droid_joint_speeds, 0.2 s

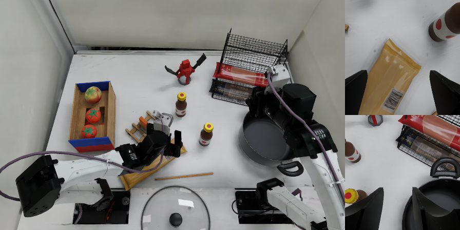R joints 16 49 65 -39 0 0, 269 -226 305, 87 25 -42, 27 -96 0, 36. L joints -60 66 31 0 -24 -31, 207 45 103, 71 -46 -53, -39 -89 24, 80. Camera -155 46 951, 49 -1 -87, 0 -100 1

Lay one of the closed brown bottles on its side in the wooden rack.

[0.00, 0.00, 0.00, 0.00, 0.00, 0.00, 0.59, -0.20, 0.16, -0.43, 1.14, 0.09, 0.57, 0.09]
